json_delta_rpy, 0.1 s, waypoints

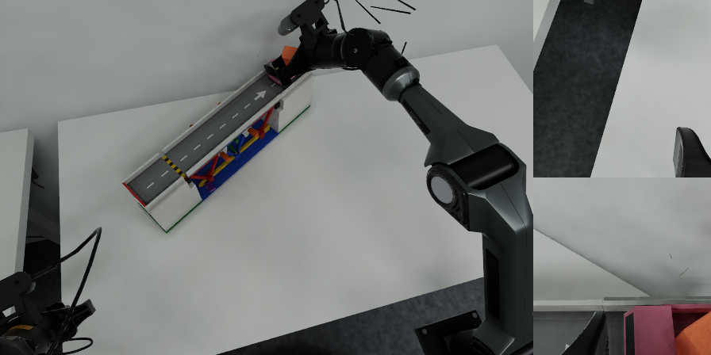R 616 -129 177, 68 39 -62, 51 -86 1, 99. L 224 362 128, 40 11 -91, 27 -96 0, 22. Camera 98 54 740, 41 -11 -90, -26 -97 0

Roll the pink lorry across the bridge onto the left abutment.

{"right": {"position": {"x": 0.0, "y": 0.9, "z": -22.9}, "rotation": {"roll": 0.3, "pitch": 0.4, "yaw": 0.1}, "grip": 1.00}, "left": {"position": {"x": -0.5, "y": -0.4, "z": -0.6}, "rotation": {"roll": -0.2, "pitch": -0.1, "yaw": -0.1}}}
